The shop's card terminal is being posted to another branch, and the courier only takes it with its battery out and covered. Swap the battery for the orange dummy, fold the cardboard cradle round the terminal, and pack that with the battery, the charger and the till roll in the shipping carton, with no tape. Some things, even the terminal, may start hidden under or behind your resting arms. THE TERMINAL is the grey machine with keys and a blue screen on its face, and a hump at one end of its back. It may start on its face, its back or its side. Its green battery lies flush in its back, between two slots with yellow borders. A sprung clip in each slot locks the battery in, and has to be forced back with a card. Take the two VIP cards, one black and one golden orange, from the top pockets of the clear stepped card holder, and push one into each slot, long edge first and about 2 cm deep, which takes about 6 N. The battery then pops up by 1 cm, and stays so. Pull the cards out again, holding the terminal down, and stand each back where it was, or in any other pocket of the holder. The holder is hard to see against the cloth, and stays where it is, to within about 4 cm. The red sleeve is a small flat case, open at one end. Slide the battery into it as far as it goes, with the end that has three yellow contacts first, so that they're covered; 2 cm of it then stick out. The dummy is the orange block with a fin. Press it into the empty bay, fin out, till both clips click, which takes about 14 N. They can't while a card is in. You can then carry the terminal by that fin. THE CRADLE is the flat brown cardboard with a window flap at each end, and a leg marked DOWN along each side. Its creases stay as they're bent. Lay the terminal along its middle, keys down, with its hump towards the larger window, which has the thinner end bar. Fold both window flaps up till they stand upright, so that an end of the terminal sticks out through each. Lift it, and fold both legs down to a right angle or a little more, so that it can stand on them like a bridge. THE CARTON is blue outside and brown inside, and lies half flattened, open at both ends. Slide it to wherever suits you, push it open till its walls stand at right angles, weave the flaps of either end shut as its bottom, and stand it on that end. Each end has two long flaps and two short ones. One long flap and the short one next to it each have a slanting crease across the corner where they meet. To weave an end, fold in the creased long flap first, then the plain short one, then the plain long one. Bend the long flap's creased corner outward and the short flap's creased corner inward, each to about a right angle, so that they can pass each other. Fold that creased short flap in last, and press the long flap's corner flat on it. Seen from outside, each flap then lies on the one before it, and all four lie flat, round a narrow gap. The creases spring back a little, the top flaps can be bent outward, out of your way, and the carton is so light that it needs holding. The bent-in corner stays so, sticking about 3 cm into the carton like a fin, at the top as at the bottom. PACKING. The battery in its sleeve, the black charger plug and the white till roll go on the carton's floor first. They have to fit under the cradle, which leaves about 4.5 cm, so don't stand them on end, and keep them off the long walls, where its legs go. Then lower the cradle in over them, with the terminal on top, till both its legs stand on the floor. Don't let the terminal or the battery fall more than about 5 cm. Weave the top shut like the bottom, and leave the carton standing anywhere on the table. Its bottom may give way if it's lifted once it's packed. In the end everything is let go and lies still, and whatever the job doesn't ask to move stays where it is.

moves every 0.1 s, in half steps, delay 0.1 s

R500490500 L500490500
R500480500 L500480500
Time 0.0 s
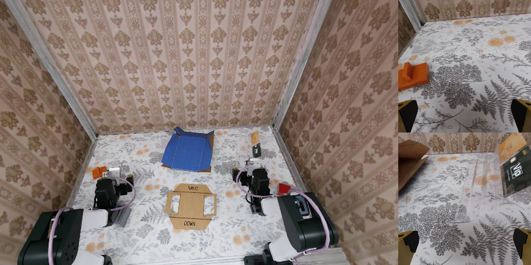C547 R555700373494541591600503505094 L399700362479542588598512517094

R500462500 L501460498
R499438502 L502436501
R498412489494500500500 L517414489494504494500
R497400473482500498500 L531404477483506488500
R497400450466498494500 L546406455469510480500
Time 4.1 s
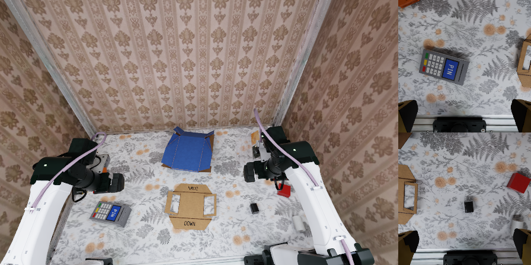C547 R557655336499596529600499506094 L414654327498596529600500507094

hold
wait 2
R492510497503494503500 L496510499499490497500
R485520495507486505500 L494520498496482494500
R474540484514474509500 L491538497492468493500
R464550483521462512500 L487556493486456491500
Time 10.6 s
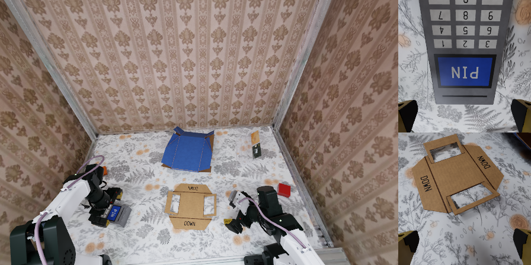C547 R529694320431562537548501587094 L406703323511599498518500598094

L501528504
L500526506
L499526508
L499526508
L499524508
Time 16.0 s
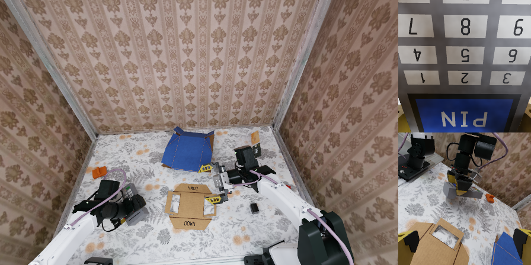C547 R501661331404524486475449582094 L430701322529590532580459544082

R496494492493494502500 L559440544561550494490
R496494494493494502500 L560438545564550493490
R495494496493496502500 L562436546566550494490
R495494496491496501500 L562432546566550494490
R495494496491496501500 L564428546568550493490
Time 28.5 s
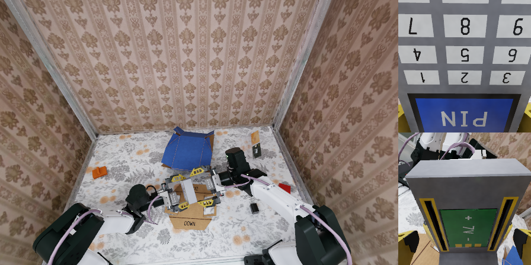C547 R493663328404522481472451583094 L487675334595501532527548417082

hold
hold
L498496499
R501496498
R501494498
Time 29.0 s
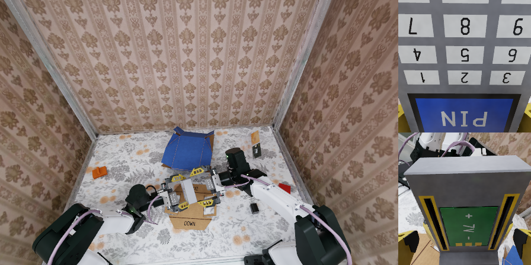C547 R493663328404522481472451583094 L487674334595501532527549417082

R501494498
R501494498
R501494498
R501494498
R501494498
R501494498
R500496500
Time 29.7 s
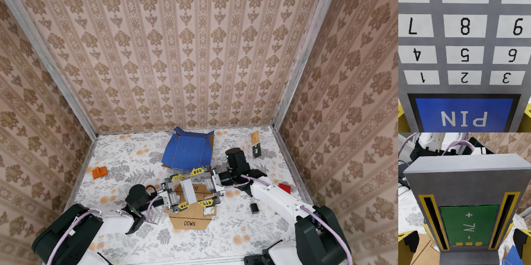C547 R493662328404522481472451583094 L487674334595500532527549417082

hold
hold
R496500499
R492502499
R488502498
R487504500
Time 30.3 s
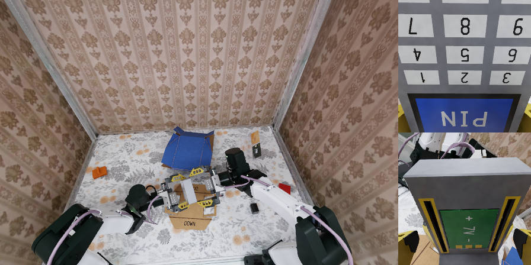C547 R492662328404522481472451583094 L487674334595500532527549417082

R487504500
R487506502
R487506502
R486506504
R486506504
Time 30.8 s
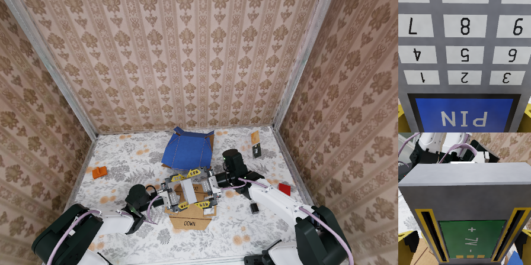C547 R490662327404522480472450582094 L487674334595500532528549417082

R486508504
R483512505
R485512505
R485514505
R485516507
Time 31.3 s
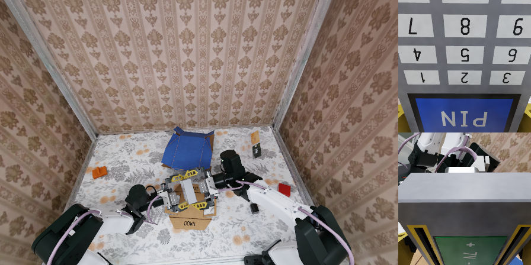C547 R487662326404521480472449582094 L487674334595501532527548417082

R488516509
R492516510
R494518511
R497518509
R497518509
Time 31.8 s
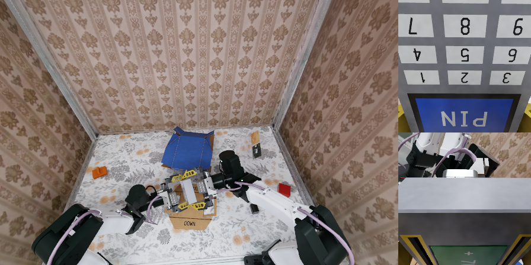C547 R486661326404521481473449581094 L487674334595501532527548417082

R497520509
R497520509
R497520509
R497518508
R497518508
R497516508
R498512506
R498512506
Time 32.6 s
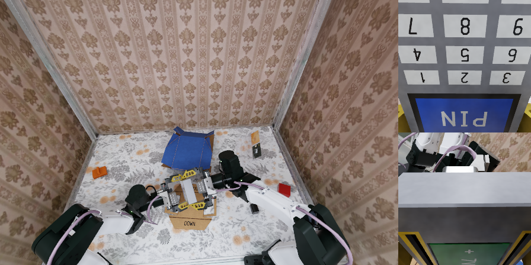C547 R486662326404521481473450582094 L487674334595501532527548417082

R498512506
R498512506
R498512506
R498512506
R498512506
R499510504
R499504502
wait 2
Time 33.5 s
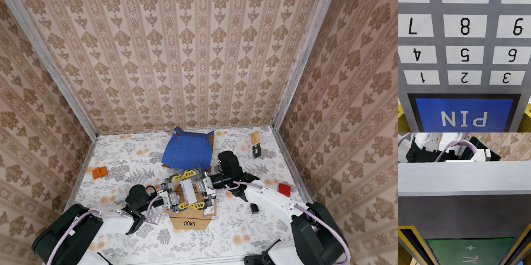C547 R486664327404522481472451583094 L487674334595501532527548417082

R500500500500500500460
R500500500500500500460
R500500500500500500460
R500500500500500500460
R500500500500500500460
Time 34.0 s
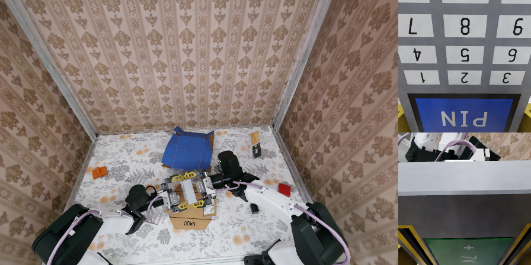C547 R486664327404522481473451583082 L487674334595501532527548417082

hold
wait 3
L501500503500500500514
L501500503500500500513
L501500503500500500511
R501494498 L501508503
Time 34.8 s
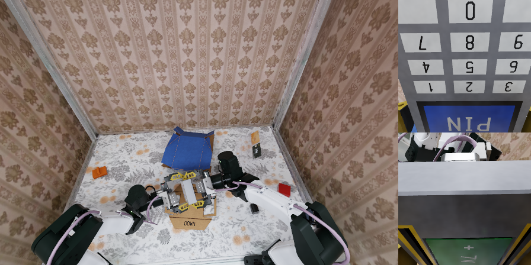C547 R486665327404523482473451583082 L487673334595499532528550418093

R499490497 L501514503494500504500
R499490497 L501514503494500504500
R499490497 L501514503494500504500
R499490497 L501514503494500504500
R499490497 L501514503494500504500
R499490497 L501514503494500504500
R499490497 L501514503494500504500
R501492498 L501512503494500504500
R501490498 L501512503494500504500
R501492498 L501508503
R501492498 L501506503
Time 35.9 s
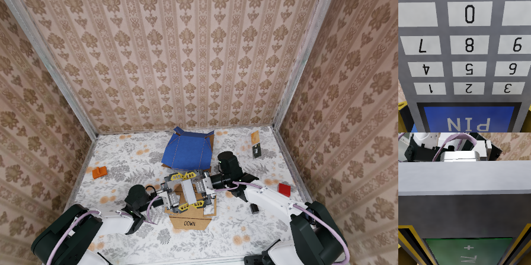C547 R486665327404523482473452583082 L487673334595500531528549417093

R501490498
R501492498
R501492498
R499492497
R501492498
R501492498 L496500501
R501492498 L492500499
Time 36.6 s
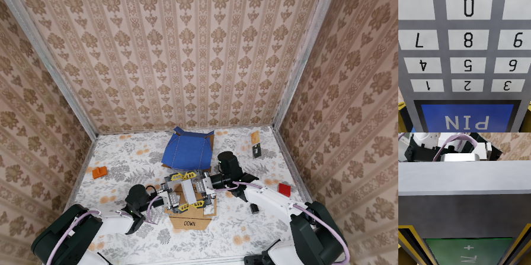C547 R486665327404523482473452583082 L487674334595501531527548417093

R501492498 L489500496
R501492498 L486500493
R501492498 L481504493
R499492497 L481508489
R499492497 L477508488
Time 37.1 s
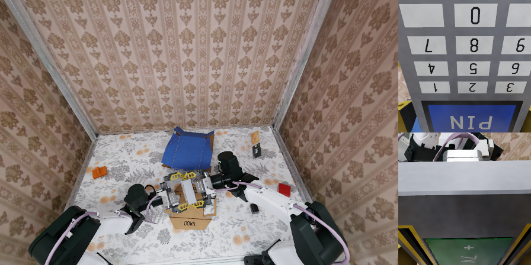C547 R486665327404523482473452583082 L486673334595500532527549417093

R501492498 L475510487
R501492498 L477510488
R501492496 L477512488
R501492496 L475510487
R501494496 L473510486
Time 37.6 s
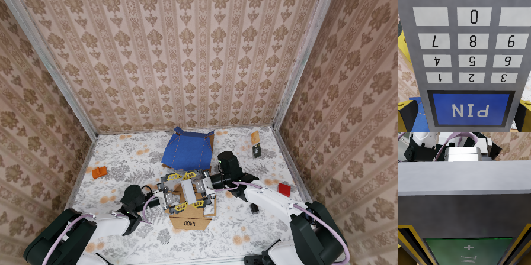C547 R486665327404523482473451583082 L483673333595500532528549417093

R501494496 L467510484
R501494496 L464512483
R501494496 L465512479
R501494496 L475514476
R501494496 L483516475497506501500
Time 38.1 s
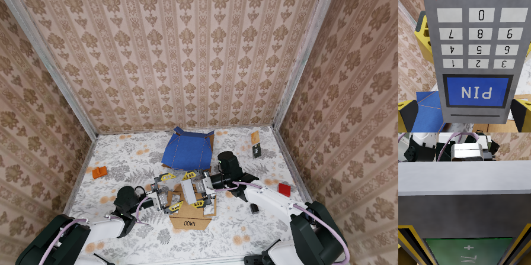C547 R486665327404523482473451583082 L477672333594500534530549418093

R501494498 L483518477497506501500
R500494500 L481518476497506503500
R500494500 L478514477
R500494500 L483512477
R500494500 L488520479497506503500
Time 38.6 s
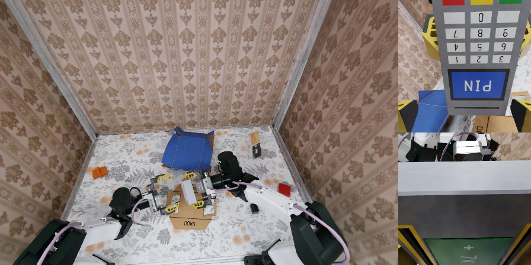C547 R486665327404523481472452583082 L474671332594499534530550419093

R500494500 L492524480495506502500
R500494500 L495522483495504502500
R500494500 L495522483495504502500
R500494500 L495520485495504502500
R500494500 L495520485495504502500
R500494500 L496520486495504502500
R500494500 L497520484495504502500
R500494500 L496520486495504502500
R499494502 L496520486495504502500
R499496502 L496520486495504502500
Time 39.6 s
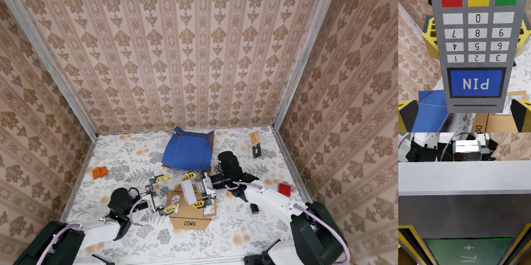C547 R486664327404522481472451583082 L474671331594499533529550418093

L496520486495504502500
L496520486495504502500
L496518488
L496512492
L499506496
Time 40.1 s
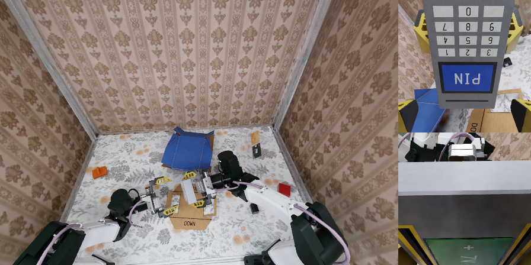C547 R486664327404522481473451583082 L473673330595500532528549417093

L499504497
L499504497
L499504497
L501504498
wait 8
R499508502499504491490 L492506497495496502500
R499516504497506484490 L483512494489492507500
R497528508496514471490 L469520487477486511500
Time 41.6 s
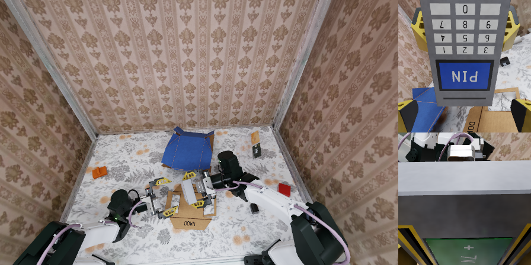C547 R486664327405523481472452583082 L473674329595501531527547416093

R495542513496520458490 L456526486469480515500
R497556516495526449490 L450540486460474518500
R500564517492528444490 L449558488452472521500
R503572520491530442490 L448570486444472525500
R505576521492530440490 L444576484442472526500
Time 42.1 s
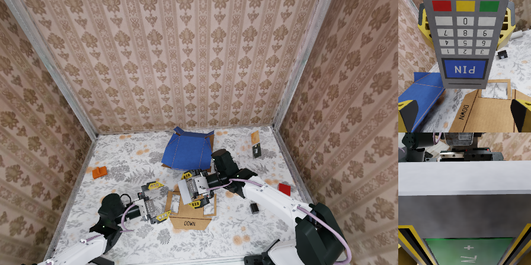C547 R484667327410542488470459586082 L465674325591511540533539414093

R506582524491530437490 L443576480442472526500
R508584524491532437490 L444568478444472525500
R511582523489534437490 L444556478447472524500
R515578522491534437490 L442546477451472525500
R515576522491534437490 L442540477453474524500
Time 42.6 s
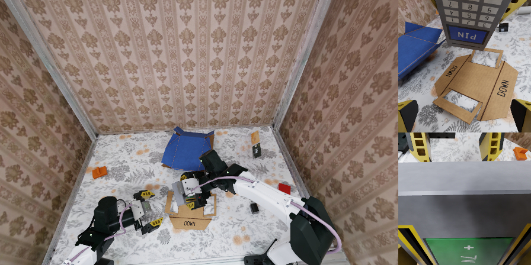C547 R483675329426567497470472591082 L455686321581536547544517412093

R517574523491534437490 L444538474453474524500
R520574522491534437490 L450534474458478521500
R522574521491536435490 L456526474464480519500
R525574519493534436490 L466516477474486514500
R526572516494534434490 L474506482481490510500
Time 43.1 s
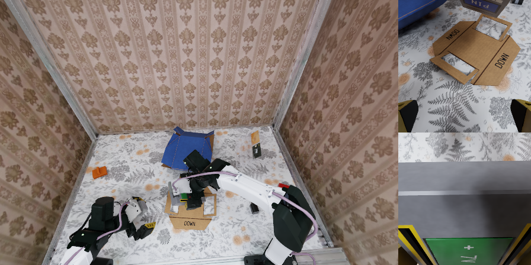C547 R482684332450586501476485596082 L446693317568557546556501417093

R531572515494534434490 L482496490491494507500
R533570514494534432490 L491488497496496505500
R538570513495534430490 L494482500
R540568512495532430490 L495480502
R543568509496532428490 L497478503
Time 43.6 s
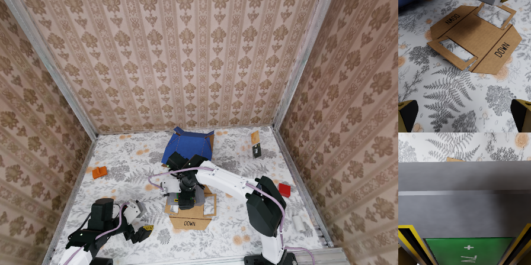C547 R479692335477597503488494599082 L444696315565562544558496419093

R549566505496530428490 L497478503
R552564502495530426490 L497478503
R555560500495528424490 L497476503
R558548497496522435490 L497478503
R565542491498514446490 L497478503
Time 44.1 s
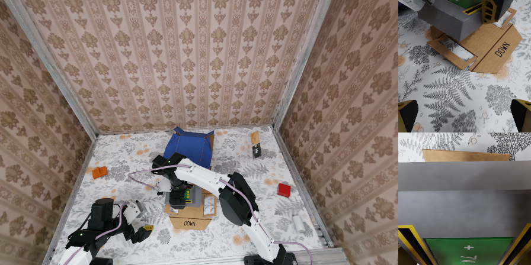C547 R477701338503600499502501600082 L444696315565562544559496419093

R568536488499508455490 L497478503
R558532491501506460490 L497478503
R551536493500504464490 L497478503
R550542492500502464490 L497480503
R550544492499500466490 L497490501
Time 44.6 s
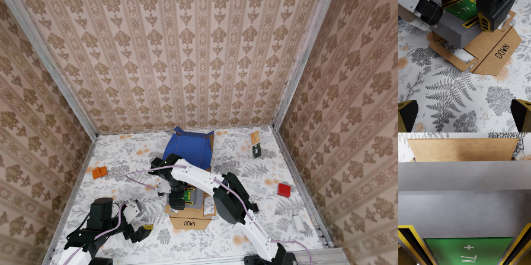C547 R479703338510599498507502600082 L444695315565562545559497419093

R549544494501500466490
R547542493501500466490
R547542493501500466490
R548540491501500468490
R548538491501500468490
